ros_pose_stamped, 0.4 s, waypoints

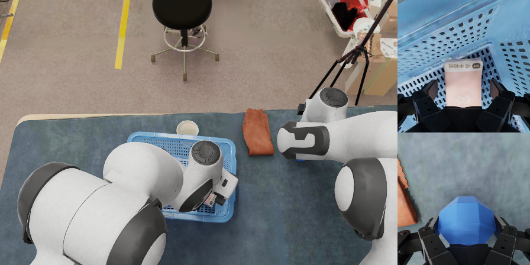R 513 -298 45, 0 0 -100, -16 -99 0, 68. L 369 18 32, -1 0 -100, -87 49 0, 74. Camera 42 30 1137, 44 1 -90, 0 -100 -1
right_pose: {position: {x: 0.5129, y: -0.2981, z: 0.0449}, orientation: {x: -0.997, y: 0.079, z: 0.002, w: 0.002}}
right_gripper: {position: 0.0684}
left_pose: {position: {x: 0.3689, y: 0.0181, z: 0.0315}, orientation: {x: 0.507, y: -0.862, z: 0.000, w: 0.003}}
left_gripper: {position: 0.0739}

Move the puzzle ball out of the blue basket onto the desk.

right_pose: {position: {x: 0.5138, y: -0.2986, z: 0.0372}, orientation: {x: -0.997, y: 0.079, z: -0.001, w: -0.001}}
right_gripper: {position: 0.0845}
left_pose: {position: {x: 0.3698, y: 0.0178, z: 0.0223}, orientation: {x: 0.507, y: -0.862, z: 0.000, w: 0.003}}
left_gripper: {position: 0.0338}
